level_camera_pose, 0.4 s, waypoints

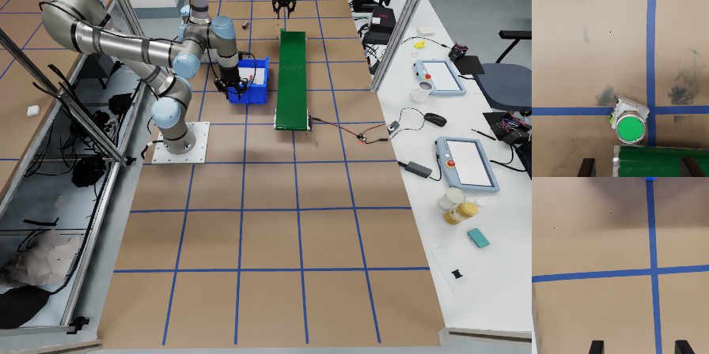R -157 788 848, -1 100 0, 100 1 -7, 49. L 92 853 1593, -1 100 1, 100 1 1, 56. Camera 995, -2 87 49, 100 2 0
R461697462499600500600501493049 L523713648499600501600501501056

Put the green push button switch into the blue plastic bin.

R461697462500600500600500493050 L522734650499600501600501501056
